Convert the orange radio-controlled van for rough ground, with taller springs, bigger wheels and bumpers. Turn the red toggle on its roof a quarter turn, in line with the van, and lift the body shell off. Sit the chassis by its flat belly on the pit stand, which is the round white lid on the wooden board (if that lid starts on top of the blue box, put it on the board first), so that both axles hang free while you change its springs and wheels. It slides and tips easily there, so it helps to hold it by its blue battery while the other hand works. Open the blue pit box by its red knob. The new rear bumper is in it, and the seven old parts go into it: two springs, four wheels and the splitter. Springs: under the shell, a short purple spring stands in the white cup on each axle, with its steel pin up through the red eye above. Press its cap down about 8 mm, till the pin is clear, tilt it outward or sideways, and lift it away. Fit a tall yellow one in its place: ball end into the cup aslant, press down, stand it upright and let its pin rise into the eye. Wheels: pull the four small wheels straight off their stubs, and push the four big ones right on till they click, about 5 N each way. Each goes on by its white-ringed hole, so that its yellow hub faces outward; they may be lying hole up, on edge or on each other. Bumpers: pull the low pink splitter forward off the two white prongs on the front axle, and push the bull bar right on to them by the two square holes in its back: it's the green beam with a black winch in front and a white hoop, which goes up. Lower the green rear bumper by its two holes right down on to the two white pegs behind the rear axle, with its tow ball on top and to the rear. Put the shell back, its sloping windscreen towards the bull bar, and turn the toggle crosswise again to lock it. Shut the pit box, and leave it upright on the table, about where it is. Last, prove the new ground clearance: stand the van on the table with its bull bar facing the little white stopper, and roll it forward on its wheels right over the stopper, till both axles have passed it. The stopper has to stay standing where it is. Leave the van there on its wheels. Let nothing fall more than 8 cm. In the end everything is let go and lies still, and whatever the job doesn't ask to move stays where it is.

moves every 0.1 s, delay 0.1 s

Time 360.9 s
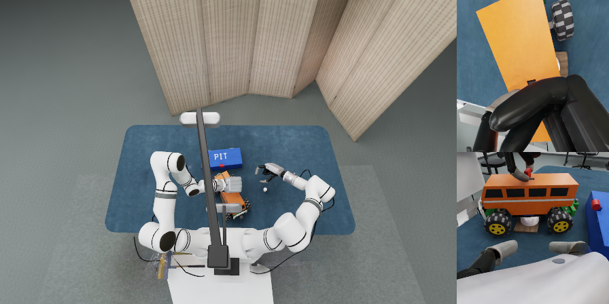C561 R541792368417542463459500591043e594712322 L499783346482598498596518522030e450669333

L499501499499480501490
L499501499500480500490
L499501498500488500490
L499501498500497501490
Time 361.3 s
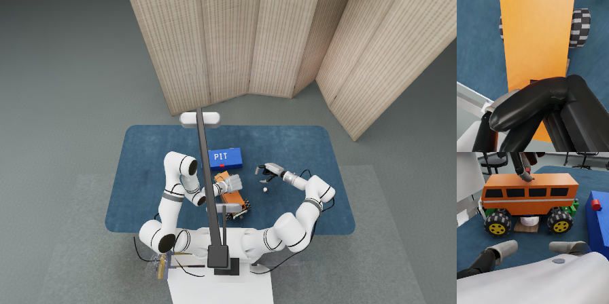C561 R541792368417542463459500591043e594712322 L499783346484598493587518547030e460670331

hold
hold
hold
hold
hold
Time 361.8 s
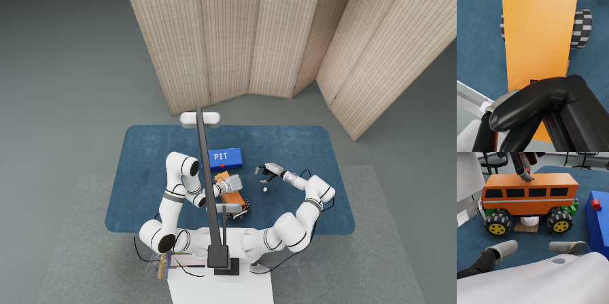C561 R541792368417542463459500591043e594712322 L499783346484598493586518548030e462670330

hold
L499501499499500500531
L499501499499500500531
L499501500499500500521
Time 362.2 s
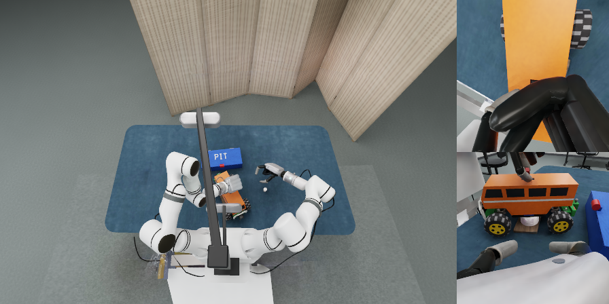C561 R541792368417542463459500591043e594712322 L499783346483598493586518548030e462670330

L500500500500499500511
L500500500500499500510
L500501500500500500509
L500501501500500500509
